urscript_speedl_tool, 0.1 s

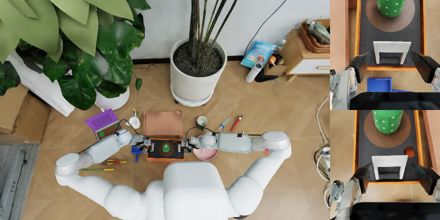R 88 1324 300, -55 84 4, 7 0 100, 70. L -129 1323 305, 51 86 -2, -3 0 -100, 69. Camera 1506, -2 91 41, 100 2 0

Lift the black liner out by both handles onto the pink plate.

speedl(in_tool([0.011, -0.004, 0.005, 0.01, -0.71, -0.04]), a=5) # right
rq_move(76) # right
speedl(in_tool([-0.004, 0.005, 0.002, -0.03, -0.68, 0.02]), a=5) # left
rq_move(77) # left
